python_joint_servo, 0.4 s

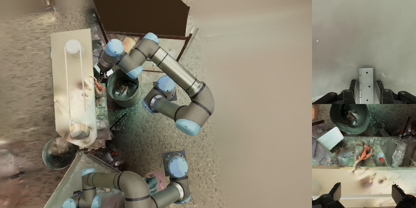R joints 44 -126 111 -94 -70 -42, 375 -321 891, 45 4 -89, -1 100 4, 88. L joints 88 -58 99 -130 -91 107, 621 374 490, -1 -1 -100, 95 -31 0, 37. Camera 112 84 2060, -2 -16 -99, -99 13 0
right.servo_j([0.770, -2.198, 1.945, -1.648, -1.217, -0.726])
right.gripper.move(0.088)
left.servo_j([1.545, -1.010, 1.721, -2.275, -1.582, 1.869])
left.gripper.move(0.037)

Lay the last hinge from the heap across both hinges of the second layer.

left.servo_j([1.544, -1.012, 1.729, -2.290, -1.582, 1.869])
left.gripper.move(0.000)
